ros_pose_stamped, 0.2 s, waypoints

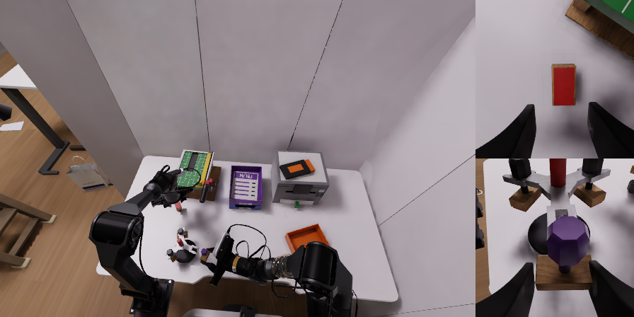R 129 128 81, 25 83 -49, 96 -29 0, 41. L 326 294 106, 14 9 -99, 49 -87 -1, 40. Camera -99 12 972, 62 4 -79, 8 -100 2
right_pose: {position: {x: 0.1290, y: 0.1280, z: 0.0807}, orientation: {x: -0.695, y: -0.514, z: -0.404, w: 0.300}}
right_gripper: {position: 0.0413}
left_pose: {position: {x: 0.3263, y: 0.2941, z: 0.1055}, orientation: {x: -0.963, y: -0.255, z: -0.082, w: 0.026}}
left_gripper: {position: 0.0398}

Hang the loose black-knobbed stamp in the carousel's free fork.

right_pose: {position: {x: 0.1470, y: 0.0994, z: 0.1198}, orientation: {x: -0.624, y: -0.635, z: -0.407, w: 0.202}}
right_gripper: {position: 0.0000}
left_pose: {position: {x: 0.3355, y: 0.2948, z: 0.0728}, orientation: {x: -0.963, y: -0.255, z: -0.083, w: 0.026}}
left_gripper: {position: 0.0395}
